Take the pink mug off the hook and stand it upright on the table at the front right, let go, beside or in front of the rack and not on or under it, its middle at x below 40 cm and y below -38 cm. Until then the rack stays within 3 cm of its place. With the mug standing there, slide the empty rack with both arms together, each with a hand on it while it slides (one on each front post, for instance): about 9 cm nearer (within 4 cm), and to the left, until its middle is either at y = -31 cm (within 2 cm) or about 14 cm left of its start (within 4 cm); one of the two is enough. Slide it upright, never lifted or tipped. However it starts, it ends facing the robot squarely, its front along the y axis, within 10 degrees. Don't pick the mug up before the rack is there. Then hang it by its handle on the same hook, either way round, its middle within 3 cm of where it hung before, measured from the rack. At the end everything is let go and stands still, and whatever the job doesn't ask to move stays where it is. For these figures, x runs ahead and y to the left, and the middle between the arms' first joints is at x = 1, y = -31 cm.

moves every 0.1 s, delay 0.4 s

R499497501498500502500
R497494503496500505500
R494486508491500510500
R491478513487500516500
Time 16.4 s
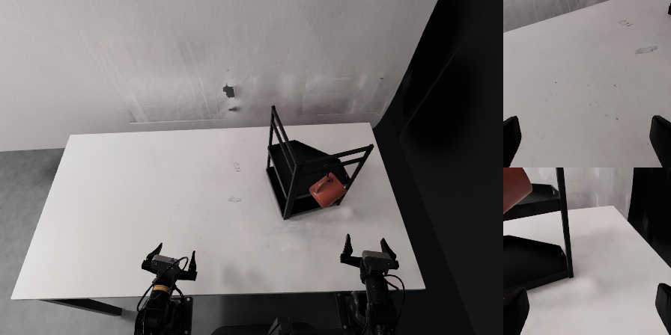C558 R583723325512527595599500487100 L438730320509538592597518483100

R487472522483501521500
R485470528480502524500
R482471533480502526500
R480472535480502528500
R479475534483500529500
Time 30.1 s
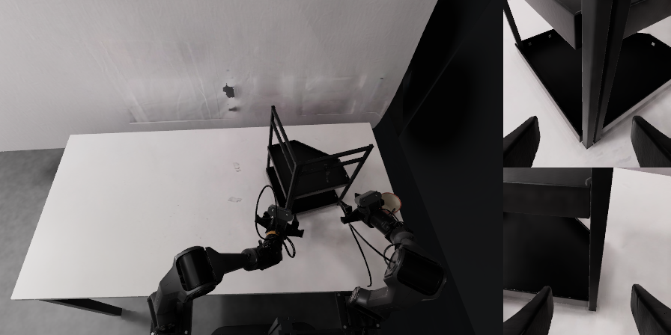C558 R579737365465553577591499542061 L527739354530549582594498467070

R503501501
R502501501
R502501500
R502501500
hold
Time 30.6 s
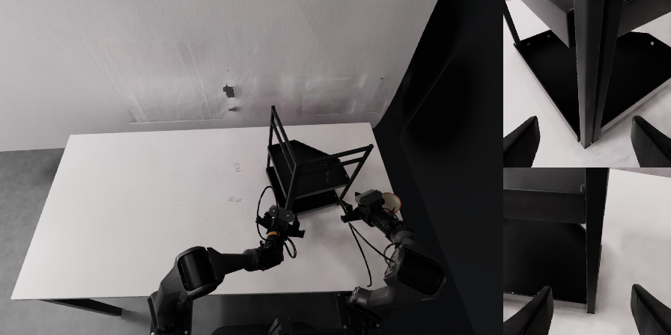C558 R580737366465552578591500542061 L527739354529549582594498467070

hold
hold
R499502502500500500495 L501501503500500500495
R498503504500500500495 L502503505500500500495
R496506510500500501491 L506507510500500500495
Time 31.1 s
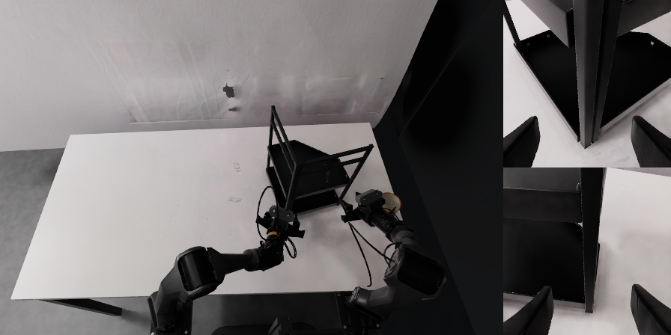C558 R580737366465553578591499541061 L527739354529549582594498467070

R495507516500500501491 L508510514
R494509519500500500491 L510511518
R493510520500500500493 L510512519499500500500
R495508515500500500495 L509510515
R497505511 L507507510
R499502506501500500491 L504504505499501500495
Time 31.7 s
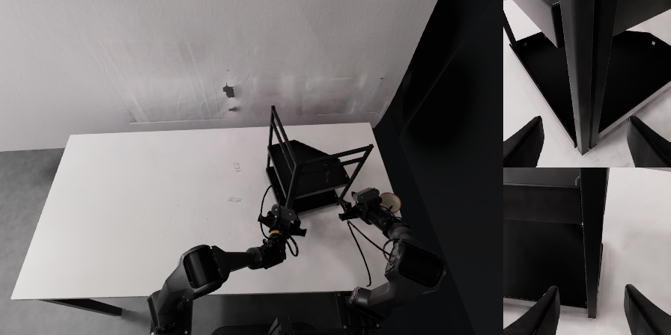C558 R578740369464554576591501542049 L529742357529549582595499468064

R500500504501500500495 L502502503499502500495
R500499502501500499491 L501502501499502500491
R500498502501500500491 L501501501499501500491
R501498502501501500491 L501501501499501500491
R501498501501501500491 L501501501499501500491
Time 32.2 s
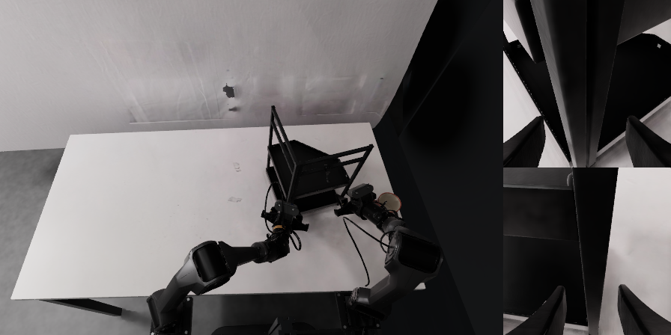C558 R576743373463554576591502542038 L532745361528549583595499468060

R500499501501500500491 L500501501499501500491
R500499500501500499491 L500501500500501500491
R499499500500500500491 L500500500500500500491
R499500500500500500491 L500500500500500500491
R499500500500500500493 L499500500500500500491
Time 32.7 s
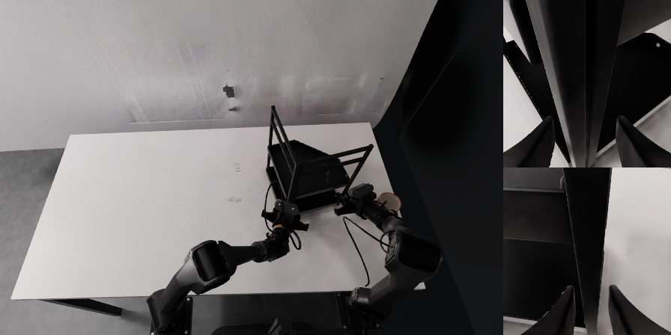C558 R577743374464554576591502542024 L532745362529550582595499468044

R500500500500500500494 L499500500500500500491
R500500499500500500495 L500500500500500500491
R500500499500500500495 L500500500500500500491
R500500500500500500495 L501500499500500500491
R500500500500500500506 L501500498500500500495
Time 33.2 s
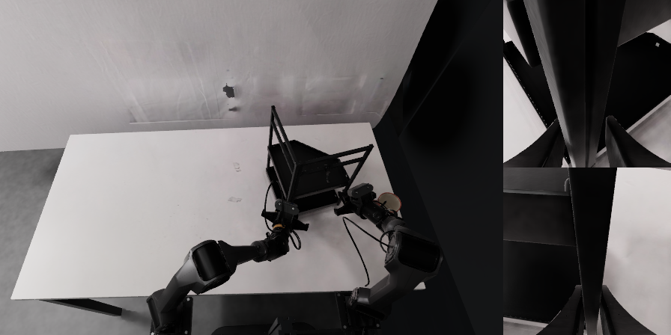C558 R576743374464554576591501542011 L532745362529550582594499467028

L500500499500500500495
L500500499500500500495
L500500500500500500505
hold
hold
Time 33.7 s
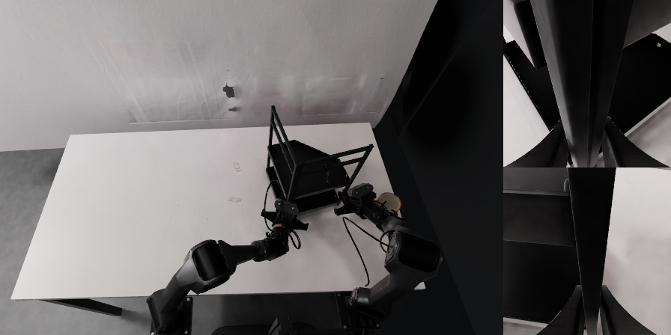C558 R576743374464554576591501542011 L532745362529550582595499467023

R497500499 L497501500
R495500498 L494501499
R489501495500502500500 L487501498500501500500
R482501493 L481502496500502500500
R473501489500502499500 L472503493499503500500
R468501486500503499500 L467502492499504500500
R464501482500503499500 L462503490499504500500
R463502480500503499500 L461503489499505500500
R463502479500503499500 L461503487499505500500
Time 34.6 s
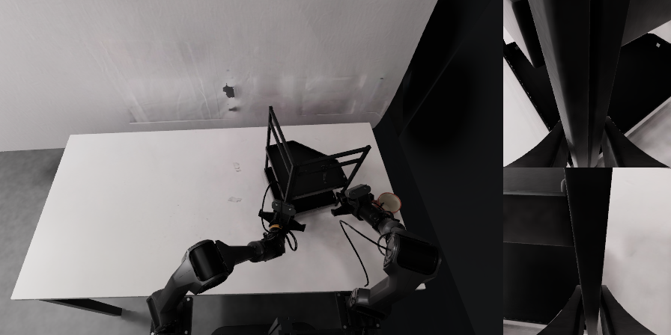C558 R573743373466554577592502539011 L529745361530549582594499466023

R464502478500503499500 L462503487499504500500
R466502479501502498500 L464502487499504500500
R468502479500502498500 L466502487499504499500
R470502480500502498500 L467502488499503499500
R471502480500502498500 L469502488499503499500
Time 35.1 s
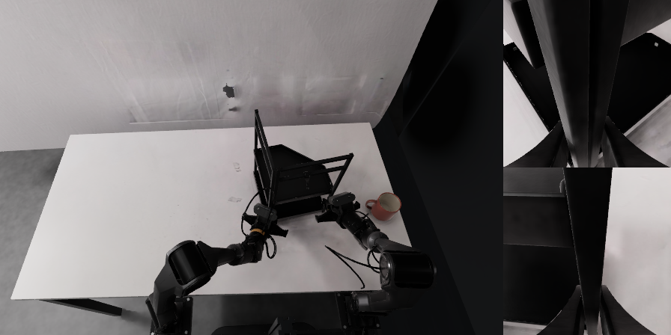C558 R560743366471554579595502533011 L515745357536549580591500459023

R472502480 L469502487499503500500
R472502480500501498500 L469502487
R471502479500501498500 L469502487499503499500
R471502479501502498500 L468502486499503499500
R470502478501502498500 L467502486499503499500
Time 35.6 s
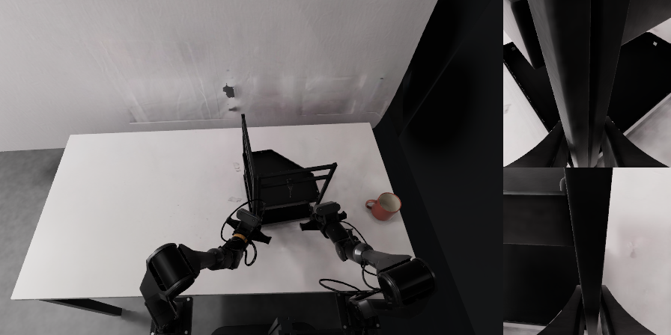C558 R548743359476554581596502527011 L502745352540549577589499454023

R470502478500502497500 L467502485499503499500
R472502481500501497500 L470502486
R475502484500501497500 L473501488499501499500
R481502489 L479501491
R485501492 L484501493
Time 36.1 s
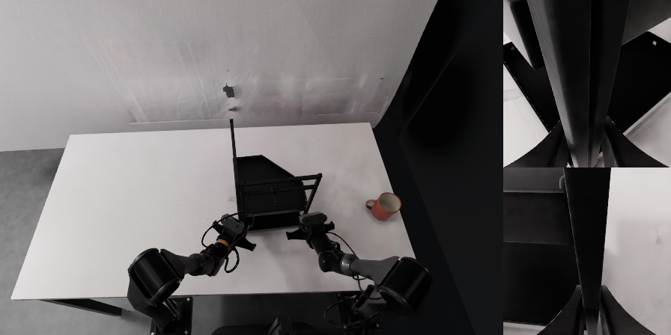C558 R537743351480553582597502522011 L491745346545550575586499449023

R491502496 L490501496
R494502498500498497500 L492501497
R495501499501498498525 L494501498499499499525
R496501499501498498525 L494501498499499499525
R497501500501498498516 L495500499499499499516
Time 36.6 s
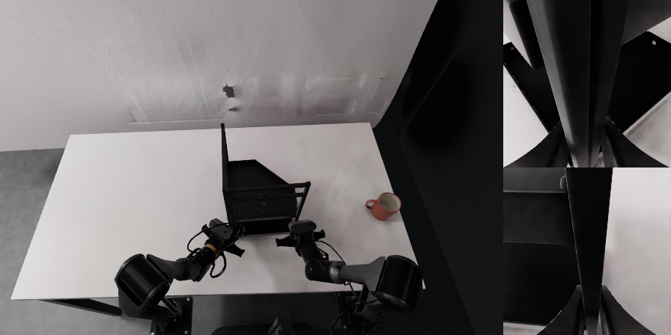C558 R529743345483553583598502519011 L483745342547550573584499446023

R498500501 L498499499
R498499502 L498499499
R498498502
R499498502
R499498501
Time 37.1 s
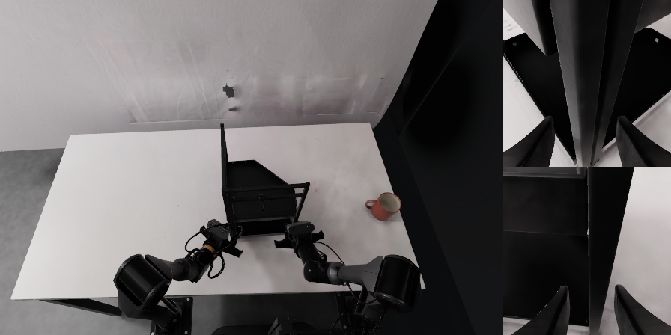C558 R528744344483554582598500520034 L482746341547550573585498447047

hold
hold
hold
hold
R500499498500500501540 L500498499500500500540
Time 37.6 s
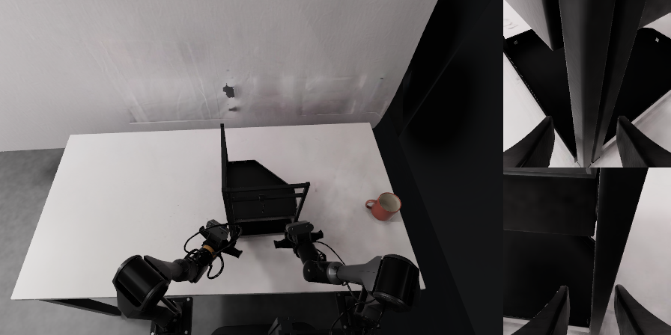C558 R528743344483553583598499521034 L481746341547550573585498447047

R500498497500500501540 L499497498500500500540
R506496493498499500540 L496493494501500501538
R512494489497499499533 L494492489501500502519
R526496484493496498521 L490485482503501503507
R538502481488493497508 L488479478505501504500
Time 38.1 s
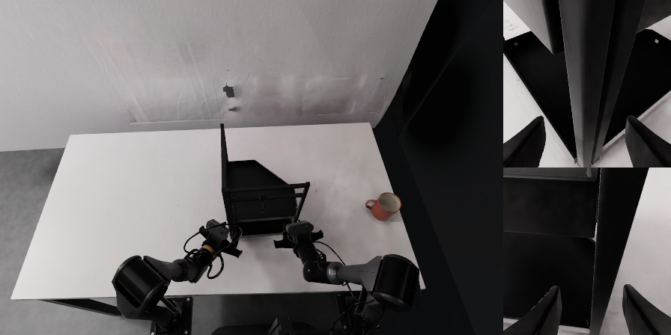C558 R528743344483553583598499521057 L481745341547550573585498447071

R547506484487492496500 L486473473506503504500
R549507487487492496500 L485471469506505503500
R547505494489494495500 L484471467505508502500
R544502500491495495500 L485473466504511501500
R544498506492497495500 L488477467504511501500
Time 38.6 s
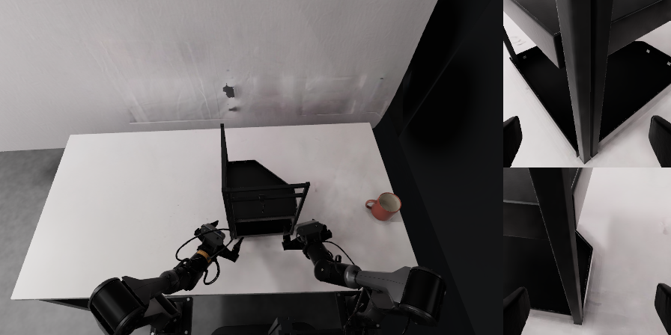C558 R536739342480557580597499525099 L479736336547544576584502446099

R545494511492498496500 L490481469504511501500
R549489514492498496500 L493488475503509502500
R552487515491498496500 L495492481502507502500
R557488512490497497500 L498497489501504502500
R561489510488496499500 L500498495500503502500
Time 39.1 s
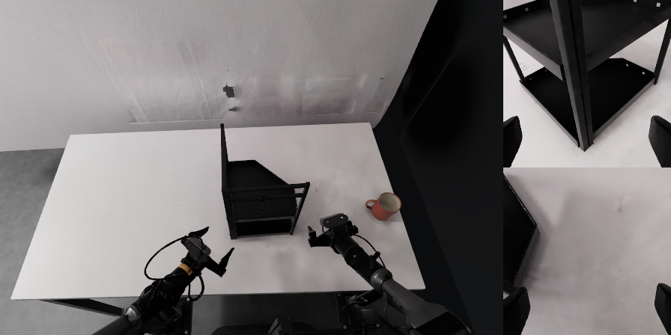C558 R557740344483568571596496527099 L473722323556535575579506439099

R564491508489495500500 L501499498
R564492507490494502500 L502498499
R565496505492494503500 L502497499
R565498504494493504500 L502497499
R560501502495493505500 L502497500
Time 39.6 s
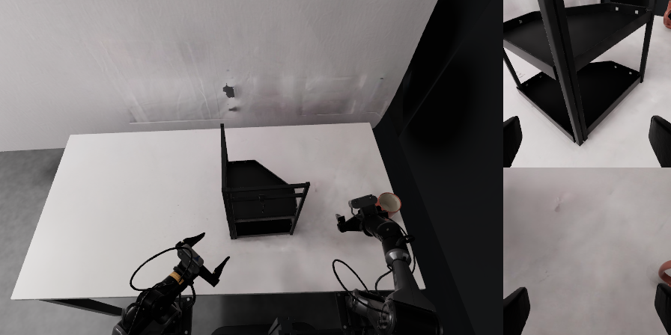C558 R582734352488577563596493526099 L471719317560533573575509434099

R555503501496493505500 L502497500
R538504499497494505500 L501498500
R525504498498495504500
R509501497499497504500
R500499497500498503500
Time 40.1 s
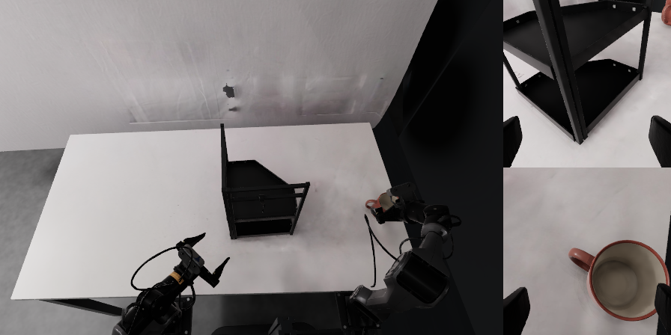C558 R612734357485582555595497531099 L472719317560533572574510433099

R496498498500498503500
R495498498500498503500
R495498498500498503500
R495498498500499503500
R496498498
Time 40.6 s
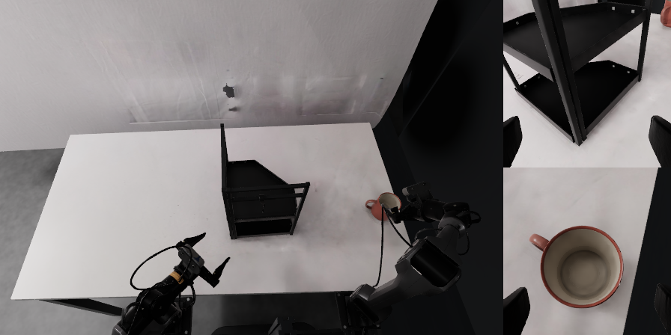C558 R622735358482583552594499534099 L472718317561533572574510433099

R497499499
hold
hold
hold
R499503504
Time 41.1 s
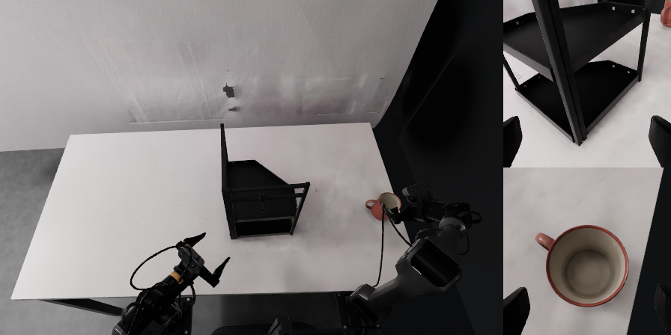C558 R621735357479583551593501536099 L472718317561533572574510433099

R498507506
R495517514
R493526520501500500500
R492530522
R492530520501501499500
R495522514
R497516509
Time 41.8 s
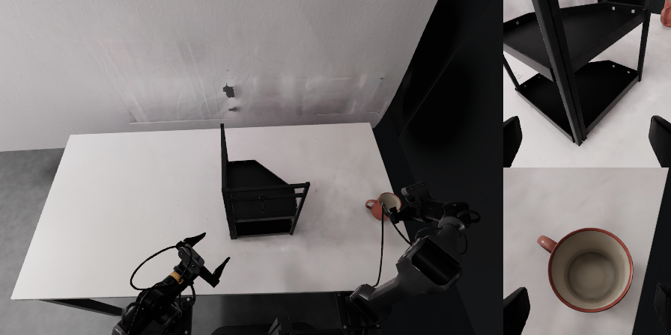C558 R620737359478583551593502536099 L472718317561533572574510433099

R498509505
R499507503
R499506502499501499465
R499505501499501499465
R499505501499501500477
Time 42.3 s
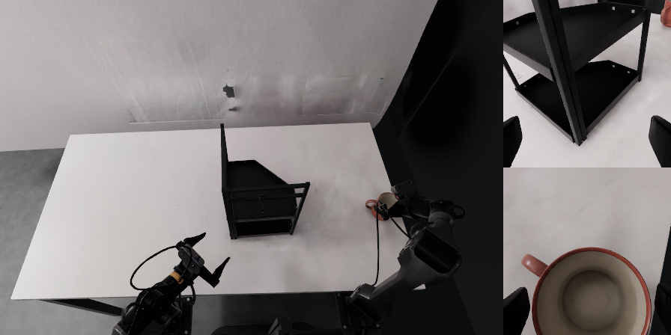C558 R617745365478582553593501536099 L472718317561533572574510433099

R499505500499501500484
R498504500499501500484
R498504500499501500484
R498504499
R499504498
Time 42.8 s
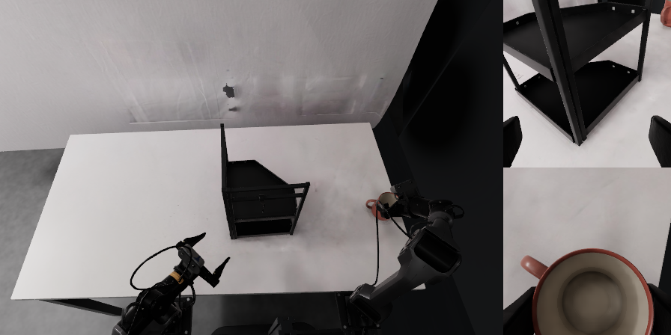C558 R617746365479582553593501536081 L472718317561533572574510433099

R499504498
R499504498
R499504498
R499503498
R499504498
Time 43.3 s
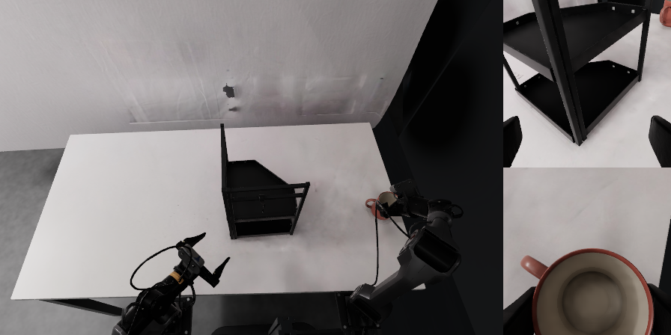C558 R617746366479582553594501535081 L472718317561533572574510433099

R499504498
R498499498
R498495498
R488487494498500501490
R479478491496501501490
R462471483495503501490
R450468478494505502490
R439470471494507502490
R437472468494508502490
R437474467496508502490
R439475467498508502490
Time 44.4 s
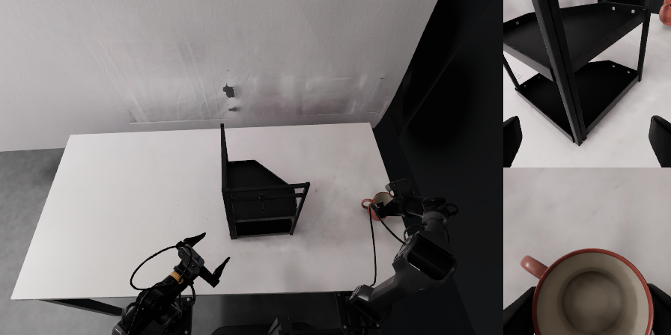C558 R609741363481584550595503532081 L472718317561533572574510433099

R441476467500508503490
R444477468501508503490
R448479470501507504490
R451480471502507505490
R455480474502506506490
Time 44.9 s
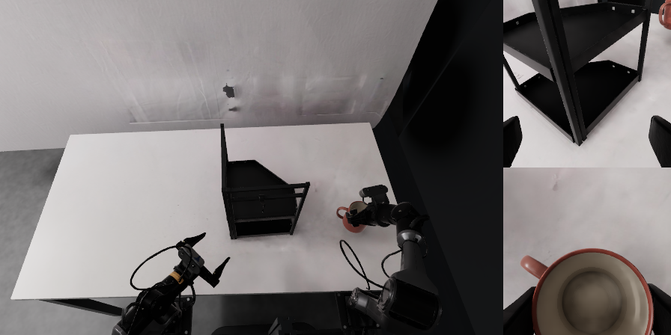C558 R582731349481587545597509523081 L472718317561533572574510433099

R458481475503506507490
R461481479503506508490
R463481481504506510490
R464479485505506512490
R463477488506506514490
